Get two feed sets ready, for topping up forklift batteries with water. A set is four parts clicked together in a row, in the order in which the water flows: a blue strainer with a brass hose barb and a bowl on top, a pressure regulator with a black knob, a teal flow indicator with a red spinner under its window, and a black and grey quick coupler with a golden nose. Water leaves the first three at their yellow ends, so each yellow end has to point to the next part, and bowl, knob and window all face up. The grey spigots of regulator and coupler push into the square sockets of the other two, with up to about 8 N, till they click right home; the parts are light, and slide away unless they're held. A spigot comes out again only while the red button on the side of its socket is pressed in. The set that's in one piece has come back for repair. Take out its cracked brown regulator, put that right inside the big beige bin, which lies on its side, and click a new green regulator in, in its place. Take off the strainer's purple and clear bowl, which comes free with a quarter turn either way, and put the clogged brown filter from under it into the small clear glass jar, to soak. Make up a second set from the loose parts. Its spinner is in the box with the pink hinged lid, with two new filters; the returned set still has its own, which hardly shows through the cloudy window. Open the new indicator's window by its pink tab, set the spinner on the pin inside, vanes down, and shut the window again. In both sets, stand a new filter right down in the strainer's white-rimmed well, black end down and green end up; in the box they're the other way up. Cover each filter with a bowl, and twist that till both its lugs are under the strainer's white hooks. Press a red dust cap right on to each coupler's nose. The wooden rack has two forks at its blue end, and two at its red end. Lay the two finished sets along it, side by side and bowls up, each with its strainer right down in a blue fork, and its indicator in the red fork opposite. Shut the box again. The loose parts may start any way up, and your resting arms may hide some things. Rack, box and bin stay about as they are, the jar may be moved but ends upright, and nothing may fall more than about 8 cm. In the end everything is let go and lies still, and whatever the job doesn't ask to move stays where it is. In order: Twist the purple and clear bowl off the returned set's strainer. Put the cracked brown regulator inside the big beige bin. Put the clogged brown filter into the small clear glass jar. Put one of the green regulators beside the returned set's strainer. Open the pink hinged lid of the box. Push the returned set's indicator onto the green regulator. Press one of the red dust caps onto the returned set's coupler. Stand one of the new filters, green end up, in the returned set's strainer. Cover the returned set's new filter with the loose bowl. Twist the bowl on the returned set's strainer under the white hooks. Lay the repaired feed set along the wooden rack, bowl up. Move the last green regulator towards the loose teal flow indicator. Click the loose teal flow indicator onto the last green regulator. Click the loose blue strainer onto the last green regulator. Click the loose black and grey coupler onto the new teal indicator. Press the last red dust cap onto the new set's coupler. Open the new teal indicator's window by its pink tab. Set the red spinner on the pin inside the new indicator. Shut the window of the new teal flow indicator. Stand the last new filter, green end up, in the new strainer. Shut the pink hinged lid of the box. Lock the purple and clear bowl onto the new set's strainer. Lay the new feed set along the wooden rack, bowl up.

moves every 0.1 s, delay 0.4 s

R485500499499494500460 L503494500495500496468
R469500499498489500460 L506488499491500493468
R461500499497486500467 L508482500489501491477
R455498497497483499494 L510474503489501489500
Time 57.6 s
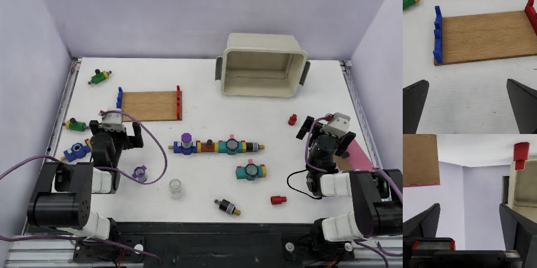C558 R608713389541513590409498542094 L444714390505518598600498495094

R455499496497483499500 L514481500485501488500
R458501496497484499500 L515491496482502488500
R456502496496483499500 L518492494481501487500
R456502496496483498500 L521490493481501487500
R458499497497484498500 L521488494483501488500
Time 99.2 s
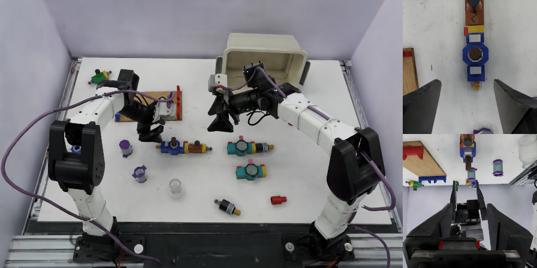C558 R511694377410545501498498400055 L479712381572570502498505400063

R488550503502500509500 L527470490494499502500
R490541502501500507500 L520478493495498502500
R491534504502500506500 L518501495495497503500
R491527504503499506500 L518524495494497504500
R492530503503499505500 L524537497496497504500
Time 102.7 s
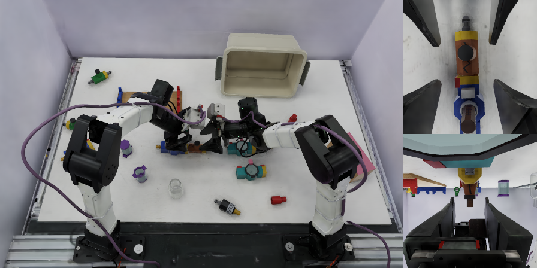C558 R506722377405530502498500400055 L499723379570572498497501400063

R500519500 L499517500
R500522499 L500519501
R500519499 L501516503
R499516500 L501515504
R500513499 L501512503
R500511499 L500507503
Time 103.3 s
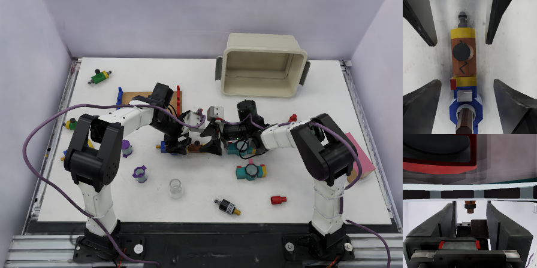C558 R506727378405530502497498400055 L498727378569572498497500400063

R500509500 L500503503
R500510500 L500501503
R500512499 L500501502
R501512498
R500511498
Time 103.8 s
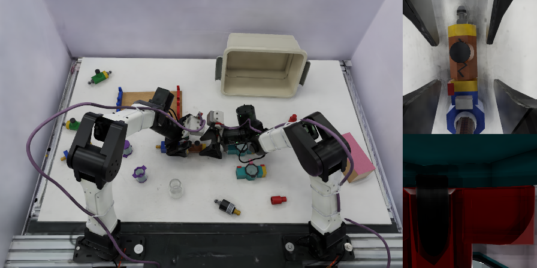C558 R506732378405530502497499400055 L498732378570572498497501400063

R500508498
R500505499
R501503498
R501502498
R501502498
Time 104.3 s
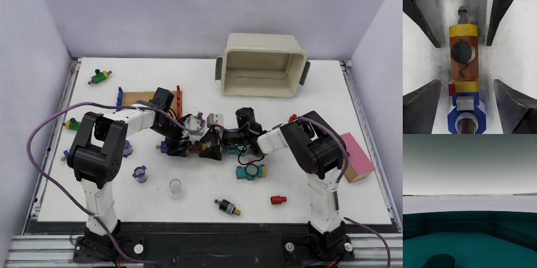C558 R506736378405530502497499400055 L498732378570572498497501400063

R501502498
R501502498
hold
hold
hold
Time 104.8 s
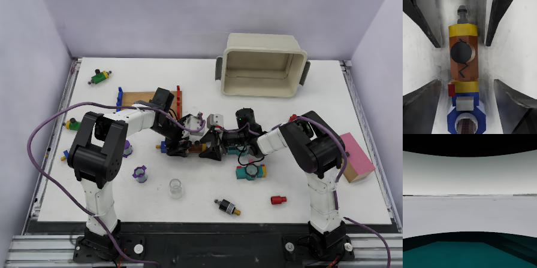C558 R506736378405530502497499400055 L498732378570572498497501400063

hold
R500501500500500500460 L501499501500500499460
R500501500500500500460 L501499501500500499460
R500501500500500500460 L501499500500500499460
R500500500500501500470 L501499499499500499471
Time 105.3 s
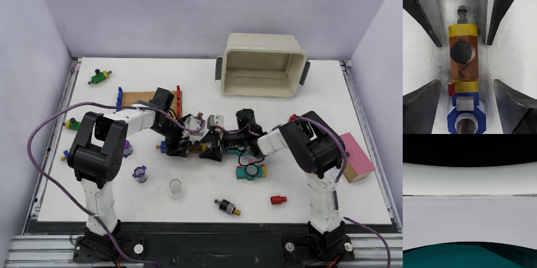C558 R506736377404530502497500400055 L498732378570572498497501400063

R500500500500501500470 L501499499499500499471
R500500500500501500470 L501499499499500499471
L495499499
L488499499
L489499499
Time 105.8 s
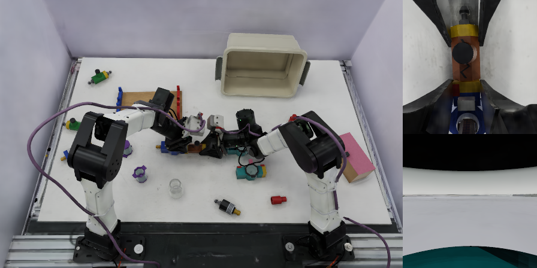C558 R506737377404529502498500400032 L498732378570572499496501400030

L484500499
L481501499
R501502500 L479501499
R501502500 L482502499
L485501498
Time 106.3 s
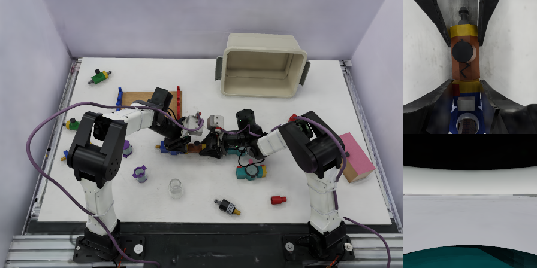C558 R505736377404529503497500400032 L498732378571570498496501400030

L487501497
L484501497
L482501497
L482501497500499503490
L487501496
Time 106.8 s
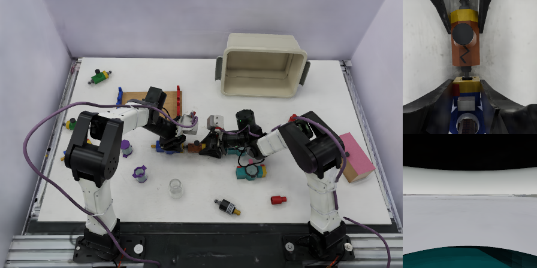C558 R505736378404529504496501400032 L494732379572570498495501400030

L492501495
L492500495
L492500495
L492501495
L493501495
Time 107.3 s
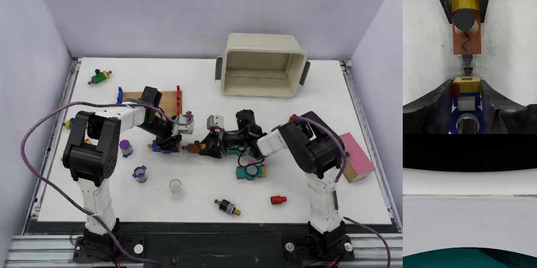C558 R505737378404529504496500400032 L491732379572570498496501400030

L493501496
L494500497
L496500498
L498500499
hold
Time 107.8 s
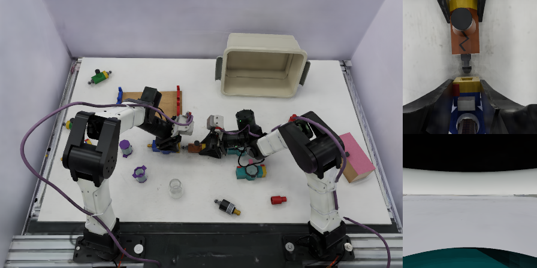C558 R505737378404529504496500400032 L490732379571570498495502400030

hold
hold
hold
hold
L501499501500500500526
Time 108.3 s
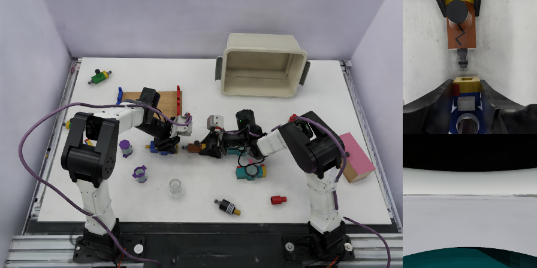C558 R505737378404529504496500400032 L489732378570571498496501400030

L501500501500500500526
L501500501500500500524
L502498501
L503498501
L503498501
L503498501
R500486500 L503481501
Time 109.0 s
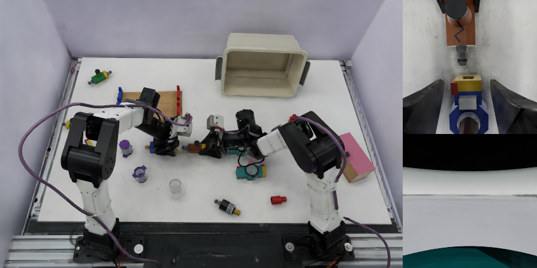C558 R505737378404529503496500400032 L489733378569572498496501400055

R501471500 L503464501
R507459505501505499490 L502443502501500501500
R513446511503510500490 L501428504502500503500
R518443522507515501490 L498430501501501506500
R523449530509519502490 L493442495498500508500
R527460533509521501490 L491456489495501509500
R531470535508523501490 L482466487495501512500
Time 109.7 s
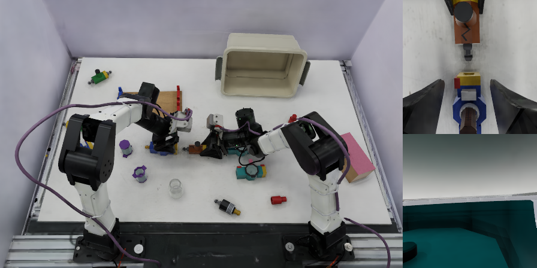C558 R507734376405532502496495400032 L489724379569572498496501400055

R534470538509525501490 L474469489496501513500
R529468536511522502490 L474477491497502512500
R528465538513521503490 L477503493498502511500
R526463538514521504490 L480527495498502510500
R528463539515521505490 L481545497498502510500
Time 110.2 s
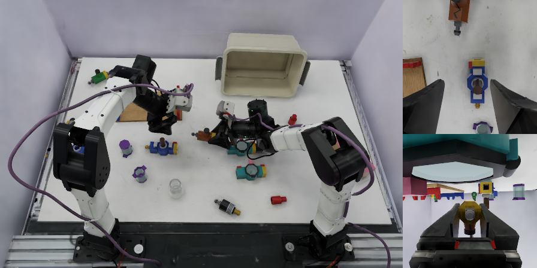C558 R516725384409535522475496403032 L486700380563578501497503400055

R533462543516524505490 L486548501500502509500
R536460546517526506490 L490545508504502506500
R530459542518523506490 L494535512505502504500
R531458543518523506490 L496524512505502503500
R533459544519524506490 L498513513505501502500
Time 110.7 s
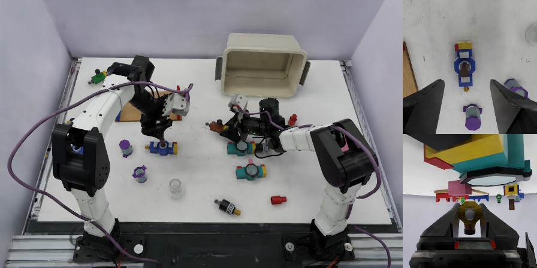C558 R525725392416537539457497410032 L481704376555583495496497400055

R530461540518521506490 L498510510504501501500
R534465541518523506490 L498510506
R536470542517524507490 L498510504
R532474538516522506490 L498508504
R535479538515524507490 L498507503
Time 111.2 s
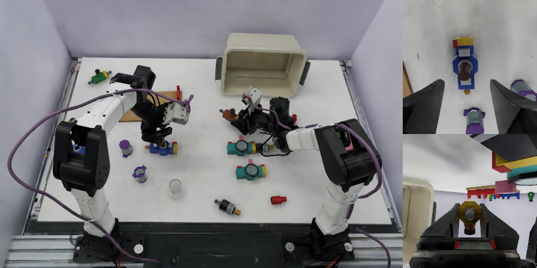C558 R536723403427533560437501423032 L479713377552585497496499400055

R538478539516525507490 L498506502
R533475536517522507490 L498506501
R535476536517523507490 L499505500
R533474536518522508490 L499504500
R531471536519522508490
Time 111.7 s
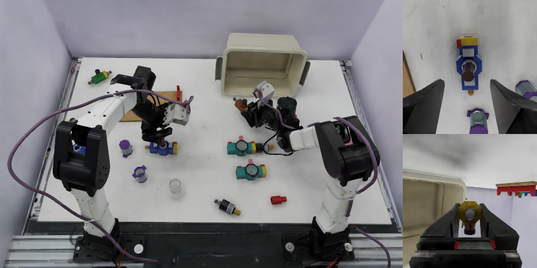C558 R546724413441528576421503438032 L479714378552586499495502400055

R525467531519518507490
R522463529520516506490
R520461528520515506490
R519462527520514506490
R518465525518514505490
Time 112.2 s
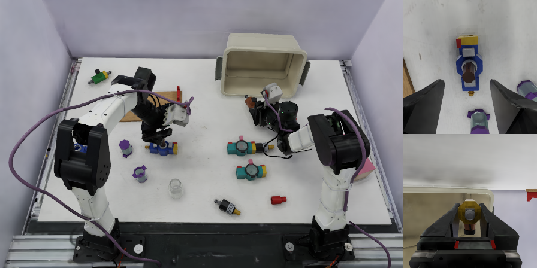C558 R555731421457525587410501456032 L479715378551586498494501400055

R518465522517513505490
R516463521518512505490
R515463521518511505490
R515464520517511505490
R515464519517510505490
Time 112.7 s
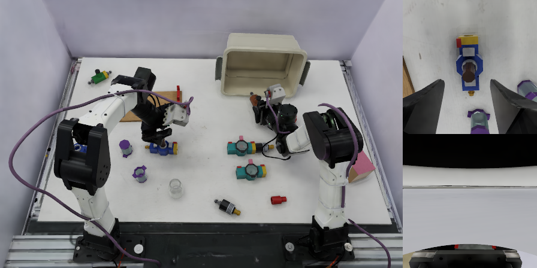C558 R559734425466521592406500466032 L479715378551586498494501400055

R513461517516509504490
R512460516516508504490
R510460515516507503490
R509459515516507503490
R509460515515506503490
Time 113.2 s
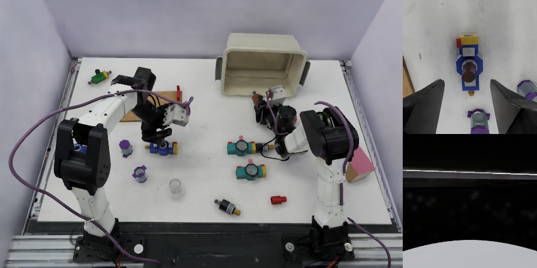C558 R561735428471519594404499471032 L479715378551586498494501400055

R509461514515506503490
R508464512514505503490
R506469509512504503490
R503475506509502502490
R500481504507501501490
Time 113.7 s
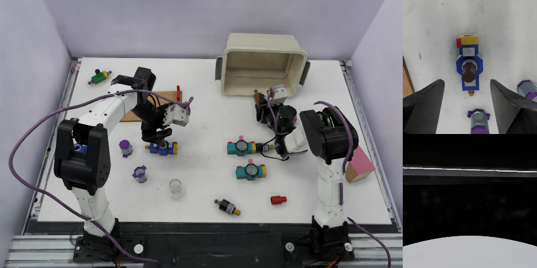C558 R563733430474515595403500474032 L479715378551586498494501400055

R499486502505500501490
R499491501
R498494500
R498497499
R498498499
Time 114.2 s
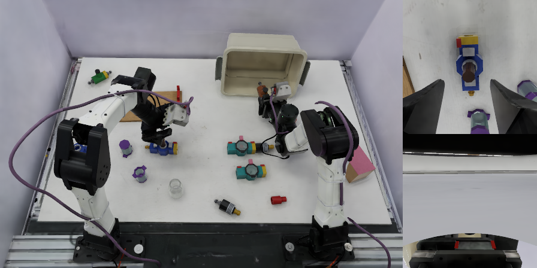C558 R564727432478506597402500478032 L479715378551586498494501400055

R498499499
R498499499
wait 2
R497500512 L500507499500501500489
R495501524 L499514499499501500489
R492503536 L499520499499501500493
R491515538496499499490 L499525499
